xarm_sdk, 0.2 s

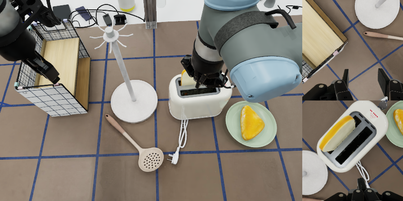R 455 -138 302, 4 -1 -100, -65 -76 -2, 0. L 462 269 374, 3 -1 -100, -60 -80 -2, 48. Camera 173 -21 803, 42 4 -90, -2 -100 -6
right.set_servo_cartesian([455.0, -138.1, 301.8, -178.9, -2.0, -40.7])
right.set_gripper_position(2)
left.set_servo_cartesian([462.4, 269.4, 373.9, -179.1, -1.7, -36.8])
left.set_gripper_position(466)

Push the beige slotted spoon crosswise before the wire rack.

right.set_servo_cartesian([444.2, -119.7, 293.2, -178.5, -1.7, -47.0])
right.set_gripper_position(3)
left.set_servo_cartesian([462.5, 273.5, 379.7, -179.1, -1.7, -43.0])
left.set_gripper_position(468)
